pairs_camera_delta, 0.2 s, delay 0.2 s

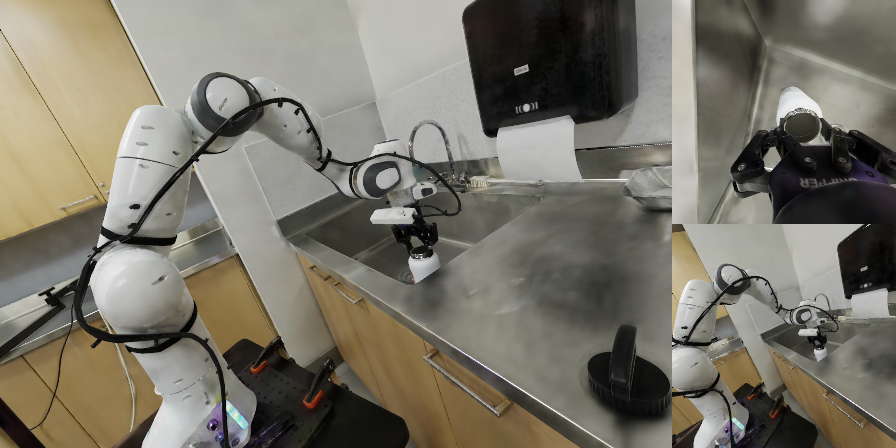R 255 88 878, 34 90 28, -65 0 76, 63. Camera 641, -34 -90 -29

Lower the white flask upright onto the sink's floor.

position x=-1 y=+4 z=+1 rotation rx=+0.0 ry=-0.1 rz=-0.1 grip=+25
